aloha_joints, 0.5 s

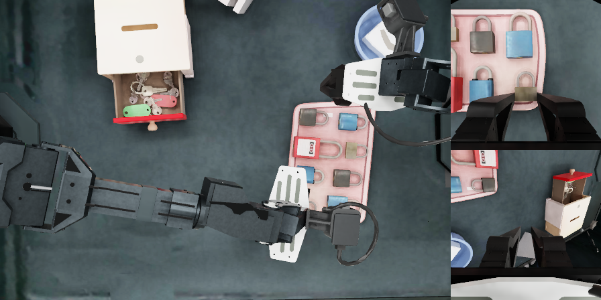R joints -15 -24 38 0 42 79, 73 -134 180, 12 55 -82, 0 83 56, 15. L joints -13 39 -20 3 51 -8, -124 -107 24, -4 -34 -94, -99 11 0, 29. Camera -2 16 869, -2 0 -100, -1 -100 0
[-0.225, 0.672, -0.341, 0.057, 0.898, -0.144, 0.52, -0.266, -0.420, 0.658, 0.005, 0.739, 1.382, 0.28]

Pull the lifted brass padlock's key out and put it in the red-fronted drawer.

[-0.216, 0.661, -0.329, 0.057, 0.897, -0.144, 0.79, -0.266, -0.417, 0.658, 0.007, 0.740, 1.381, 0.28]
